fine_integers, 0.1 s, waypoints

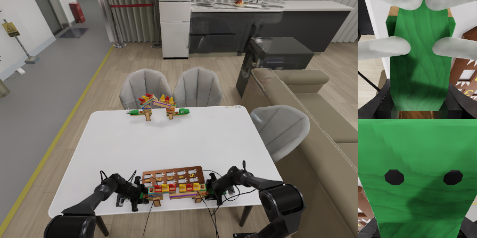R 222 -137 32, -3 50 -87, -100 -6 0, 31. L 210 168 63, 2 -50 -87, 100 3 0, 31. Camera -68 23 907, 69 -3 -72, -5 -100 0
22248,-13730,3220,-19890,18773,5382,3105,20998,16817,6252,18945,19539,-4993,3117

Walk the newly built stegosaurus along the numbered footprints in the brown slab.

22248,-13730,5220,-20025,18659,5383,0,21019,16761,6266,18920,19680,-5064,0
